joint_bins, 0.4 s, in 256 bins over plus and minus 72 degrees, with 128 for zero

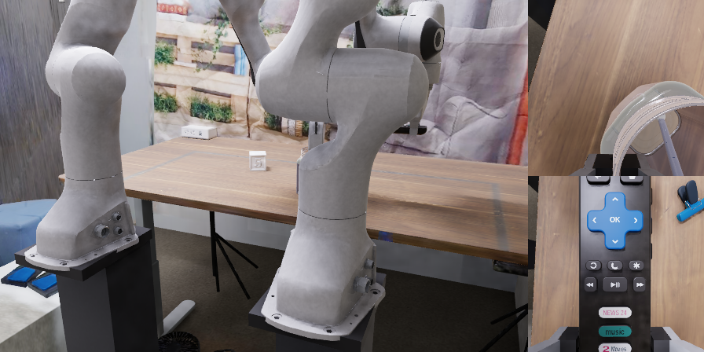R joints 0 1 -9 -141 0 142 -56, 473 -322 205, 1 0 -100, 100 4 1, 41. L joints -31 22 -6 -127 4 149 -101, 436 -86 116, 0 0 -100, 96 27 0, 5. Camera -679 -429 417, 88 39 -29, 40 -92 0

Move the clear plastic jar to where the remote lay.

128 128 128 128 128 128 128 0 128 128 128 128 128 128 128 116
